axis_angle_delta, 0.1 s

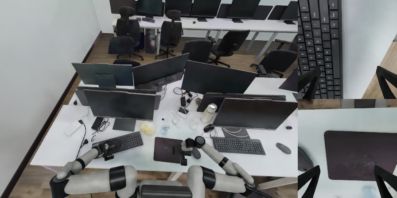R 298 -175 135, -3 1 -100, 1 100 1, 89. L 289 357 88, 8 -16 -98, -93 -35 -1, 89. Camera -50 76 1176, 64 1 -77, 5 -100 3

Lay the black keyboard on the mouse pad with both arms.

left position: -0.4 3.9 -1.2; rotation: -0.34 -0.22 0.91 4.8
